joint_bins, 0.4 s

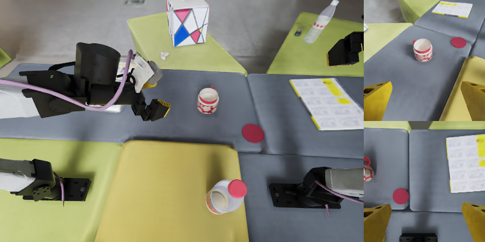R joints -12 78 98 -84 -6 -11, 277 -444 318, 45 1 -89, 1 -100 0, 94. L joints -54 77 55 -10 3 5, 237 60 230, 46 -72 -52, -86 -51 -5, 94. Camera -79 -18 573, 54 2 -84, 3 -100 -1

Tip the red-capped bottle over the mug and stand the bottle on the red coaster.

128 128 128 128 128 128 255 71 129 89 197 125 122 255
